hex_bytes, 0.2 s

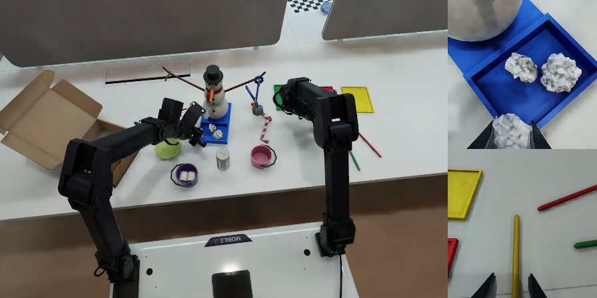R 371 776 559, 86 50 1, 1 -1 -100, 26. L -108 770 508, 44 78 45, 72 0 -70, 26. Camera 824, -2 87 49, 100 2 0

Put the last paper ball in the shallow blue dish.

800800800800800800B5182E80684C7ED80F80CCAF
